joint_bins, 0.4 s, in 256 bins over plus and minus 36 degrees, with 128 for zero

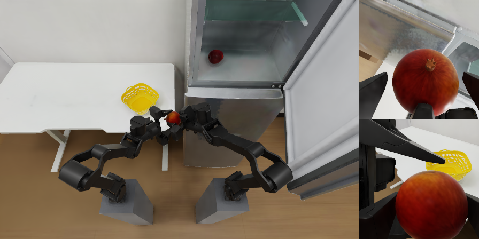R joints 30 78 36 16 -24 -4, 300 9 252, 50 77 -40, 80 -58 -11, 66. L joints -27 81 20 50 24 -111, 299 16 250, 61 -77 -17, 43 14 89, 86. Camera -161 8 964, 54 -3 -84, -2 -100 3

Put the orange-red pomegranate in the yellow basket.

128 128 128 128 128 128 174 127 131 130 128 128 128 205
